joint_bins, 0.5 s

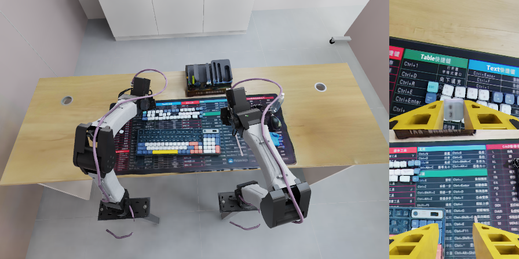R joints 11 68 61 -47 7 9, 309 -209 205, 59 -2 -81, -1 -100 1, 30. L joints -15 106 75 -26 -11 -22, 454 158 107, 57 5 -82, 16 -99 5, 16. Camera -123 -48 936, 45 -1 -89, -6 -100 -1

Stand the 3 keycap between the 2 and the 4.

128 128 128 128 128 128 81 124 148 136 126 134 140 30
